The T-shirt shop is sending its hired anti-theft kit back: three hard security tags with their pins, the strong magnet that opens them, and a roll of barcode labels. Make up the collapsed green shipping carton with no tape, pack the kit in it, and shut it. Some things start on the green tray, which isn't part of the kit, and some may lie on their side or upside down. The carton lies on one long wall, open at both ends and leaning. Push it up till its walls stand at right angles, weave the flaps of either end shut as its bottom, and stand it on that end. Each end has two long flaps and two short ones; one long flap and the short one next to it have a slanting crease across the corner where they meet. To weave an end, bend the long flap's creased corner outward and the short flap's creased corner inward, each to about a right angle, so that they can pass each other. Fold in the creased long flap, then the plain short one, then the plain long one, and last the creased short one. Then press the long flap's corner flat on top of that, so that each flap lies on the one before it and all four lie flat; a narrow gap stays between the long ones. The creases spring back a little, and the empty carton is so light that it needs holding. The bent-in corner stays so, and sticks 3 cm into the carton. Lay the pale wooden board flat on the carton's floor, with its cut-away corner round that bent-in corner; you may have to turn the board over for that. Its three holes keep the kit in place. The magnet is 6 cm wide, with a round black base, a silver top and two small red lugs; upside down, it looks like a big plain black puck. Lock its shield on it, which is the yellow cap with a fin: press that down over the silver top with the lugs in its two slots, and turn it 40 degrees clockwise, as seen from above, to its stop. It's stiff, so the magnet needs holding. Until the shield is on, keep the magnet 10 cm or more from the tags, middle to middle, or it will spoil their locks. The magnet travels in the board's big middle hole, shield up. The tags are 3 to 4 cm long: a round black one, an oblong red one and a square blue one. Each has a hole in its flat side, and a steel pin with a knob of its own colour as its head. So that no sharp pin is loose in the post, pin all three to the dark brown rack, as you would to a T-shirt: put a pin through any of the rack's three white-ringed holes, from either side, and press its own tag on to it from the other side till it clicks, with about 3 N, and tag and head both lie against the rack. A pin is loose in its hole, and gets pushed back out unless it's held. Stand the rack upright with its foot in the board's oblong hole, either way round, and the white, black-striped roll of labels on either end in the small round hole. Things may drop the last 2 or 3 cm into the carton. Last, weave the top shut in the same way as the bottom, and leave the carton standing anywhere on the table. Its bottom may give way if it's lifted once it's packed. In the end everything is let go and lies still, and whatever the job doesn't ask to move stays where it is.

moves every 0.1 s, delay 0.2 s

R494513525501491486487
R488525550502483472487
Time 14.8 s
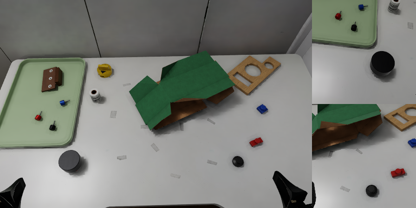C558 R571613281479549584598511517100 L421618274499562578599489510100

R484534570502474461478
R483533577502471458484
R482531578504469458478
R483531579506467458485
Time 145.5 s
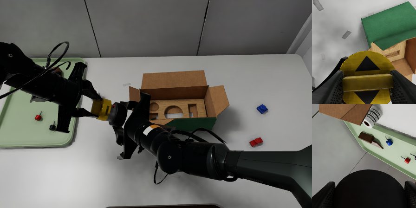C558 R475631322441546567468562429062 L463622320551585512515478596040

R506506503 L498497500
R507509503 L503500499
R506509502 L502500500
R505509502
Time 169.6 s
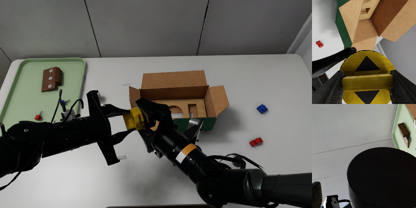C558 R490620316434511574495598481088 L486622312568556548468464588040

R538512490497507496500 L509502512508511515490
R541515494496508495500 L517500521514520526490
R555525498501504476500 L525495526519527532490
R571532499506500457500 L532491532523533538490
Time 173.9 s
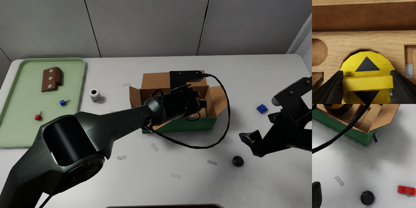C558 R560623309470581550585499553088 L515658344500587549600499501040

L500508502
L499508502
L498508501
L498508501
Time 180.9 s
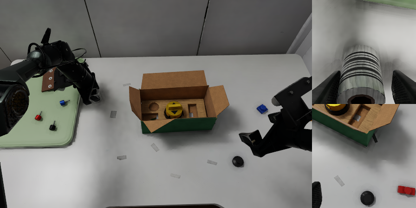C558 R560623309470581550585499553088 L448671363526597506480499598034

L499506496499501500490
L499506496499501500490
L499506496499501501490
L499505496
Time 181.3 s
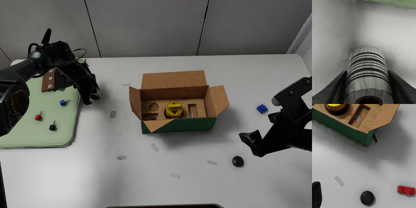C558 R560623309470581550585499553088 L448671363526596506480499598033

L499505496
L499505497
L499504497
L499504497
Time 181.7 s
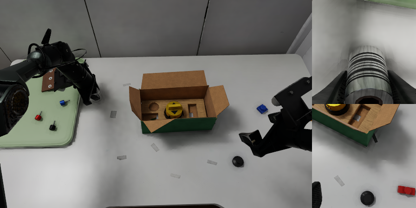C558 R560623309470581550585499553088 L448671363525596507480499598033

L499504497
L500504497
L500503497
L500503498
L500503497
L500503497
L500503497
L500503497
L500504497
L501492494
L502480491
L510480466498519500490
L517480446499538500490
L523482431501552500490
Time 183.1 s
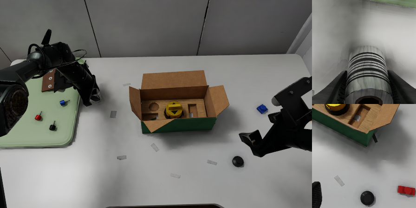C558 R560623309470581550585499553088 L448671359525597503484501599033

L526485427503557499490
L527489427503557498490
L525493429503557498490
L517499457504539498490
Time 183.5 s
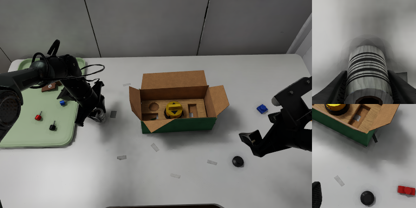C558 R560623309470581550585499553088 L456670332523596485543504590033

L510504482505520498490
L504504503506506499490
L501505507505500499490
L502504508504499499490
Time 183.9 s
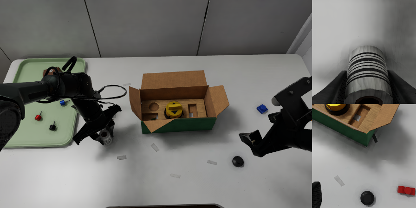C558 R560623309470581550585499553088 L461671319518596478571503570033

L502504508503499500490
L501504508503499500520
L502503508503499500520
L502502508503499499513
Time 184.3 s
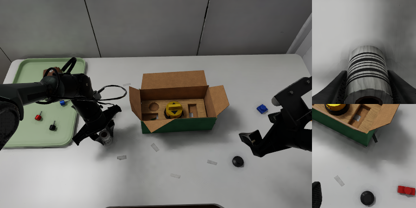C558 R560623309470581550585499553088 L461671319518596479571502570038

L502496507
L502495506
L502495505
L501495505
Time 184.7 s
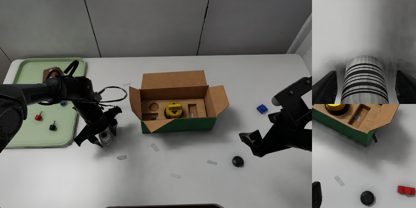C558 R560623309470581550585499553088 L461674320518596480571501570051

L501495504
L501496504
L501496503
L501498502
hold
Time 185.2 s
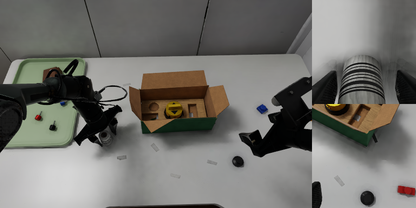C558 R560623309470581550585499553088 L461673321518597481571500570051

hold
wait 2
R474505504499498500493 L494479501
R449511508499496500493 L489458502
R431514511499495500490 L481448497510513502500
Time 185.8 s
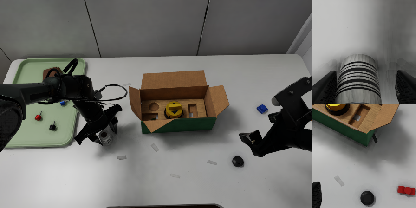C558 R558623309469581549584500554086 L461672321519596482571499570051

R427514514500496500493 L475450490521528504500
R425513515500497501490 L470457482528538506500
R424511516501497501493 L469463478531543507500
R423510516501496502489 L470463478533544507500
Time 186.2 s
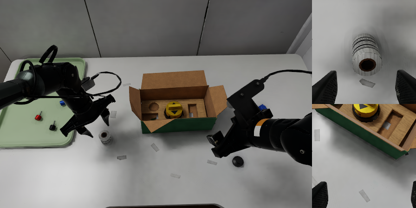C558 R535631311468585543580500560074 L455653319516599496584489553051

R422510515500495501492 L471462479533545507500
R422511515500495501489 L472461480534545507500
R423511514500495501493 L472461480534544507500
R425515513500495501492 L471461481534544507500
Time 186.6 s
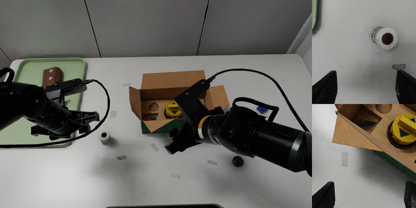C558 R509636315467585540577500564061 L446639312515596525599484501051

R426518513500495501495 L475463481530540505500
R450511509500497501500 L484474487522530504500
R451514509500497501500 L495488491512518502500
R445518510500496500500 L501499495504508501500
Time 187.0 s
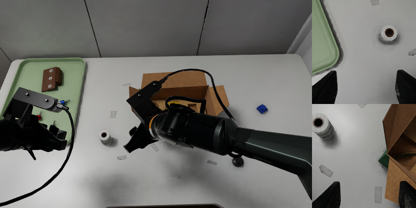C558 R486644318465586537573500568053 L436626307526584548590498456051

R438530512500496500500 L501504496
R440540509499496499500 L500505497
R463528505 L500505497
R483512503 L500505498
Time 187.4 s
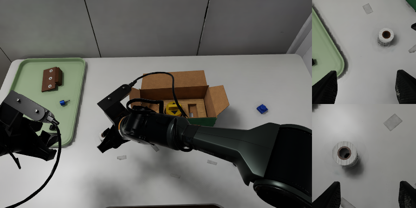C558 R468654321463586535570501572053 L437625306528582550586502449051

R495498501 L500503498
R498492501 L500502499
R499493501
R500495501
